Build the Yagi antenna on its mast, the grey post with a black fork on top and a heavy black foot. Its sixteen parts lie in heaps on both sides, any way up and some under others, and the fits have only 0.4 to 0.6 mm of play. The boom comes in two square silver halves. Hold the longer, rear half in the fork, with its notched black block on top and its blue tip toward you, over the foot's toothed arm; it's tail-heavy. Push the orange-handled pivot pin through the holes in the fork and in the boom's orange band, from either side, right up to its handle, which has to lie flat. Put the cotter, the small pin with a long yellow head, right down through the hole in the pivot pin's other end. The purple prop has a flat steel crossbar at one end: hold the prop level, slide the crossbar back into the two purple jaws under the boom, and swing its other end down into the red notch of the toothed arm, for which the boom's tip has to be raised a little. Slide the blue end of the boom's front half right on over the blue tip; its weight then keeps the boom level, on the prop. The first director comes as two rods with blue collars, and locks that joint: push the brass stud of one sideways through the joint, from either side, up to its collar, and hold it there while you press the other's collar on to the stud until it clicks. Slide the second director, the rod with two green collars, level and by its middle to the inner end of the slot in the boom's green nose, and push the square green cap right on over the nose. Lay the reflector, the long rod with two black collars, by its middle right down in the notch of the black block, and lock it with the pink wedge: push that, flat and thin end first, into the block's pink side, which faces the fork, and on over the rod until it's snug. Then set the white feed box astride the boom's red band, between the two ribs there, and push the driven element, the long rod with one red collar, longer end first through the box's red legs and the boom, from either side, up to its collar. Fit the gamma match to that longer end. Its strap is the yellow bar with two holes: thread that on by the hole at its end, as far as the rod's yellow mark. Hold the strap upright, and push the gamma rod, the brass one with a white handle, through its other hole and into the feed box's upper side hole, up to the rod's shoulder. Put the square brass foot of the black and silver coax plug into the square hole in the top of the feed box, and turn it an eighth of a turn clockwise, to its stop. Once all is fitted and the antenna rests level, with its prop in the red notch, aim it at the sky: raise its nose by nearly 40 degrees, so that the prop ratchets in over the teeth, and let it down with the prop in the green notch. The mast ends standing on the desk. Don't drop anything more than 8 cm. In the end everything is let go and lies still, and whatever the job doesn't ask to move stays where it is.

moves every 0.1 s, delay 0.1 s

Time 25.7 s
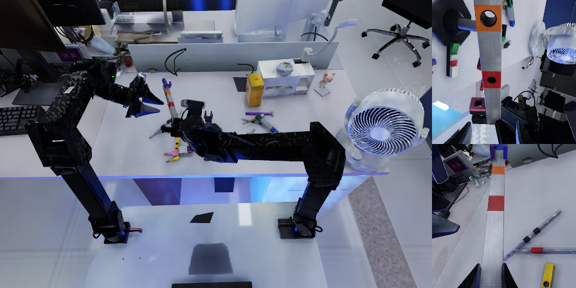C556 R460653384446534577579552532016 L448646390585552506551415512034

hold
L505503501501500500500
L510507501
L514508502503500500500
L514507502504500500500
L512505502
L510505502
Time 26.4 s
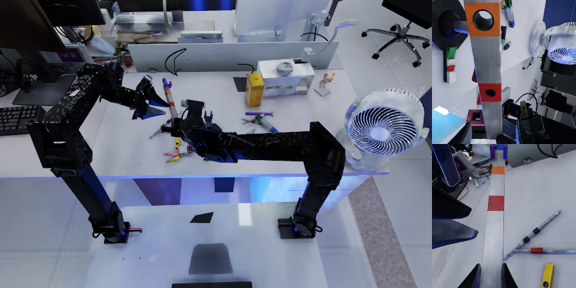C556 R460653384446534577579552532016 L454650390586551506551414510034

L505503502
L504503501
L505504501
L506504501
L506504501
